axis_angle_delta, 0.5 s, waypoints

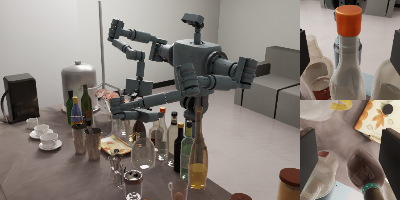R 433 11 264, 19 10 -98, 47 -88 0, 52. L 407 160 297, -91 -33 -26, -34 94 0, 70. Camera 1333 1480 958, -52 -78 -34, -83 56 0

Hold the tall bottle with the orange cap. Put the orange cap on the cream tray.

right position: -7.2 8.1 8.0; rotation: 0.15 -0.20 0.97 17.2; gripper: 5.2
left position: 0.0 -0.2 0.2; rotation: 0.57 0.63 -0.52 0.1; gripper: 6.9
